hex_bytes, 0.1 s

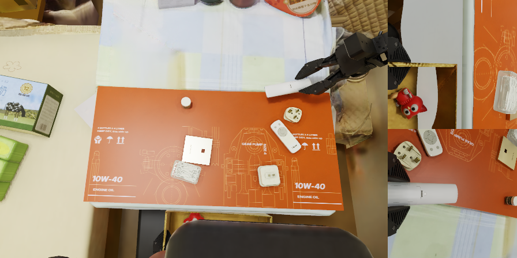R 325 701 310, -55 83 -9, -18 -1 98, 36. L -88 839 -139, 5 70 71, 100 -2 -5, 4. Camera 776, 0 97 24, 100 0 0

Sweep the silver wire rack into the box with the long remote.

7AC8188607F27FA7F9FFF800800800800800800FFF
